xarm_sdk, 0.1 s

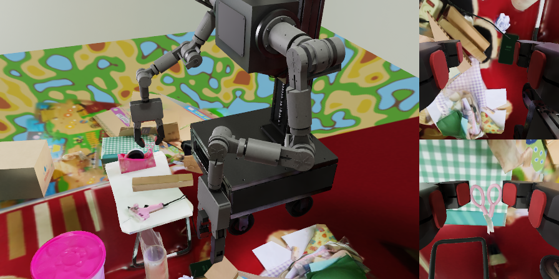R 407 -556 127, -2 0 -100, -99 15 2, 39. L 410 396 270, 6 0 -100, -1 -100 0, 106. Base. Camera 768 1309 1435, -30 -77 -56, -93 37 0
right.set_servo_cartesian([407.4, -556.1, 127.1, 178.8, 0.0, -98.4])
right.set_gripper_position(311)
left.set_servo_cartesian([409.9, 395.7, 270.2, 179.8, -3.7, -0.8])
left.set_gripper_position(850)
base.move(0.0, 0.0, 0.0)

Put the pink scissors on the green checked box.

right.set_servo_cartesian([410.5, -556.7, 129.3, 179.0, 0.0, -98.4])
right.set_gripper_position(580)
left.set_servo_cartesian([409.8, 395.6, 270.1, 179.7, -3.7, -0.8])
